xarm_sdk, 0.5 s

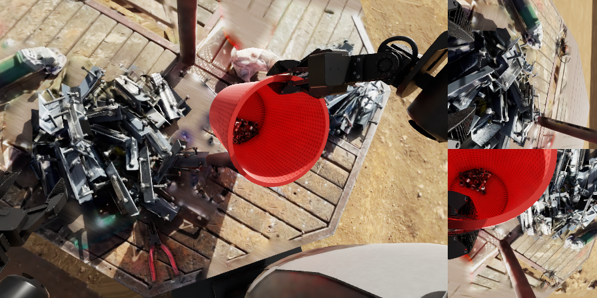R 435 -98 325, 44 43 -79, 89 -13 43, 12. L 380 443 197, 75 -31 -58, -39 -92 0, 92. Camera 193 156 859, 20 -19 -96, -28 -95 13
right.set_servo_cartesian([435.2, -98.3, 325.1, 151.1, -26.1, 95.5])
right.set_gripper_position(107)
left.set_servo_cartesian([379.7, 443.4, 196.6, -179.5, -54.5, -23.1])
left.set_gripper_position(850)

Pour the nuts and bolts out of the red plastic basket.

right.set_servo_cartesian([440.3, -118.7, 321.0, 127.2, -25.0, 110.4])
right.set_gripper_position(0)
